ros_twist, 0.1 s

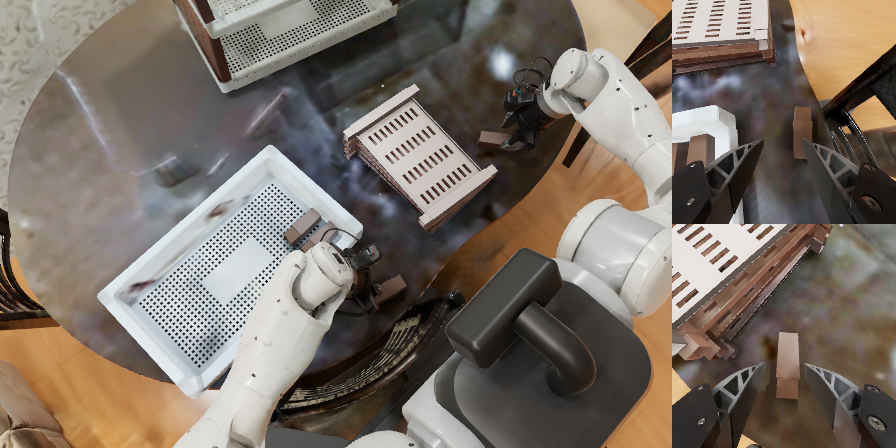R 292 -514 54, 27 21 -94, 59 -80 0, 48. L 275 -59 83, -8 -47 -88, -98 19 -2, 47. Camera 72 218 1209, 27 -26 -93, -70 -72 0

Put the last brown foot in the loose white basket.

right_twist: {linear: {x: 0.000, y: 0.000, z: 0.000}, angular: {x: 0.00, y: 0.00, z: 0.00}}
right_gripper: {position: 0.048}
left_twist: {linear: {x: -0.062, y: 0.000, z: 0.010}, angular: {x: -0.02, y: 0.06, z: -0.07}}
left_gripper: {position: 0.048}
